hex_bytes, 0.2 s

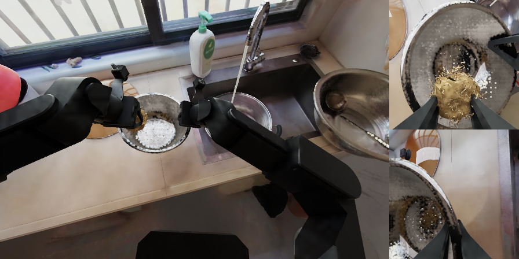R -54 474 296, -59 73 34, 81 56 19, 10. L -170 394 241, 21 94 25, 97 -17 -18, 37. Camera 811, -2 88 47, 100 2 0

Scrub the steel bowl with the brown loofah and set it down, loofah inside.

7B48187D68D98078BAFFF7BB7B36EA7618A083DCC0
